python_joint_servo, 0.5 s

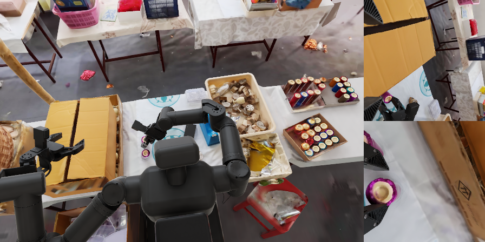R joints 99 -173 -83 -89 -105 49 -31, 383 183 67, 19 41 -89, 90 -43 0, 57. L joints 63 49 118 -137 82 75 -41, 270 439 424, 75 -29 -59, -38 -93 -2, 108. Camera -193 -15 1288, 49 -3 -87, -10 -99 -2
right.servo_j([1.726, -3.023, -1.456, -1.561, -1.829, 0.853, -0.541])
right.gripper.move(0.057)
left.servo_j([1.100, 0.850, 2.065, -2.384, 1.433, 1.313, -0.724])
left.gripper.move(0.108)

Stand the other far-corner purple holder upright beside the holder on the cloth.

right.servo_j([1.613, -2.870, -1.549, -1.732, -1.996, 0.948, -0.620])
right.gripper.move(0.058)
